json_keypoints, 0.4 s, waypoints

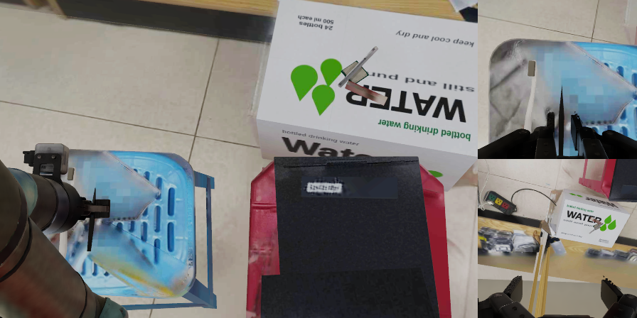R 377 -363 872, 50 0 -87, -2 100 -1, 88. L 366 332 321, 19 0 -98, -1 -100 0, 21. Camera 146 -8 1285, 30 9 -95, 2 -100 -9
{"right": {"points": [317.4, -362.6, 976.5, 378.2, -416.4, 873.1, 376.4, -308.9, 871.9]}, "left": {"points": [342.9, 331.4, 439.1, 365.9, 311.2, 321.3, 366.2, 352.0, 321.4]}}

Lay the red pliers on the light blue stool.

{"left": {"points": [343.6, 331.2, 475.7, 366.7, 306.5, 357.9, 366.9, 356.3, 358.0]}}
